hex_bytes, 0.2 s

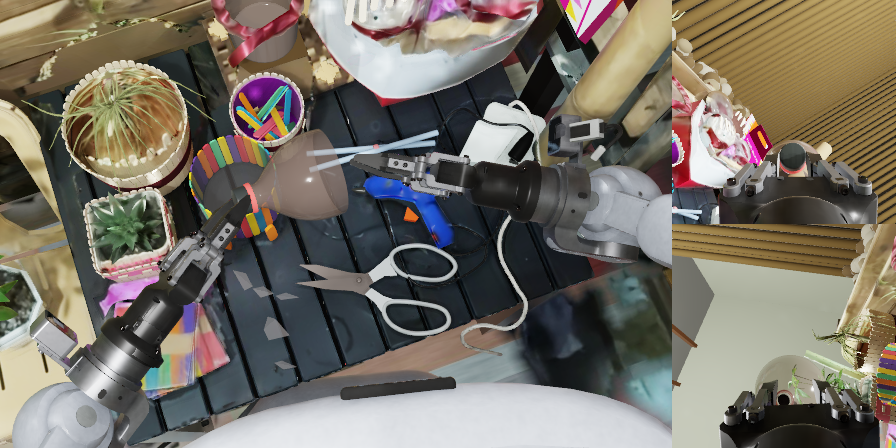R 29 892 290, -98 -12 15, -9 97 21, 40. L -100 871 238, 60 -11 79, 32 -87 -37, 29. Camera 1160, 0 97 24, 100 0 0

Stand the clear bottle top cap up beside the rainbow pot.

8107D56BB7D78D77DF33278F78F85E9367058F7FFF
